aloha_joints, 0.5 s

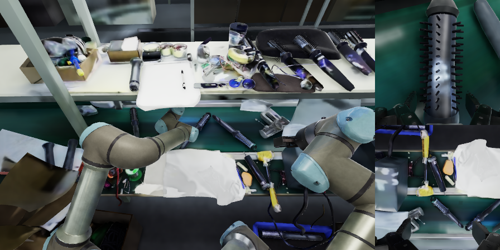R joints 44 -127 111 -96 -71 -42, 372 -367 427, 47 0 -88, -1 100 -1, 88. L joints 63 -42 75 -119 -66 -5, 755 193 -5, 12 41 -90, 36 83 42, 73. Camera -48 -27 997, 67 4 -74, 4 -100 -2
[1.101, -0.728, 1.312, -2.080, -1.150, -0.084, 0.84, 0.776, -2.223, 1.943, -1.671, -1.239, -0.729, 1.00]

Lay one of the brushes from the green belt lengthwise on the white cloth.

[1.102, -0.727, 1.310, -2.077, -1.150, -0.087, 0.23, 0.776, -2.223, 1.943, -1.671, -1.239, -0.729, 1.00]
